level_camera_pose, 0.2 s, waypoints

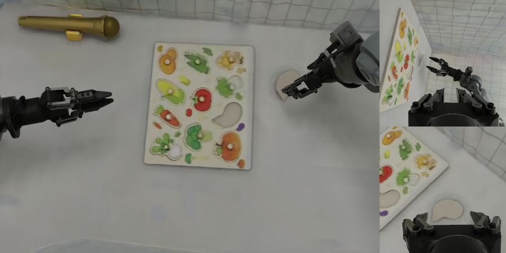R 239 1038 446, -32 91 25, 73 7 68, 86. L -160 908 351, 98 4 20, 1 -99 14, 25. Camera 1086, 0 95 31, 100 0 0
R560759361468591525573507568086 L460727338598504520501401514025

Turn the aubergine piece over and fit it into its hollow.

R559762361468592524572507570086 L460727338598504520502401513024
